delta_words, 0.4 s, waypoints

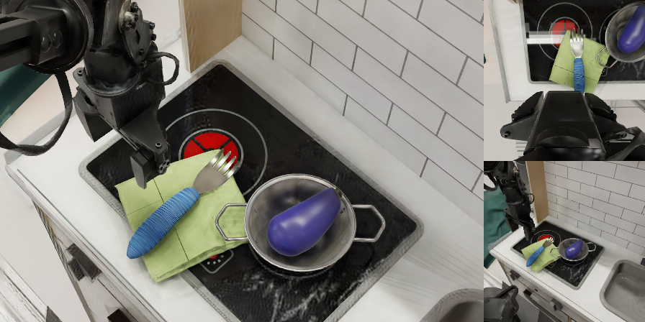R -92 539 332, -1 100 -1, 70 0 -72, 55. Camera 649, 0 86 51, 100 0 0

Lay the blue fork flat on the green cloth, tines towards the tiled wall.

R left 1 up 3 tipaway 0 open 1
